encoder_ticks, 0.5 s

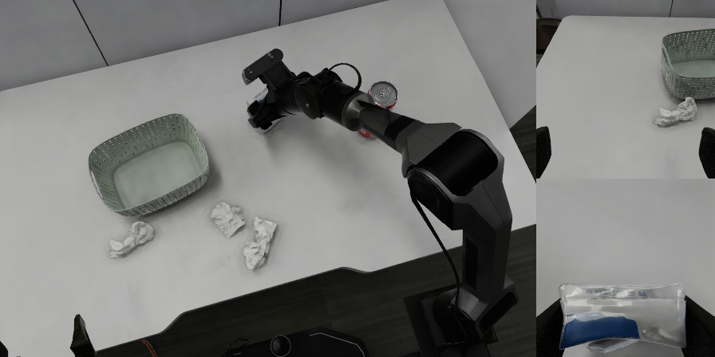R joints 25 122 -84 5 24 -10, 470 -76 92, 48 29 -83, 50 -87 -1, 66. L joints -1 -1 -28 7 64 -5, 106 328 248, 83 10 -55, 10 -99 -3, 100. Camera 20 31 933, 33 -8 -94, -24 -97 0
2331,3432,1096,2110,2326,1934,66,2033,2041,1734,2125,2778,1994,100

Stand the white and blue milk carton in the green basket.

2458,3357,918,1961,2552,2182,26,2033,2041,1734,2125,2778,1994,100
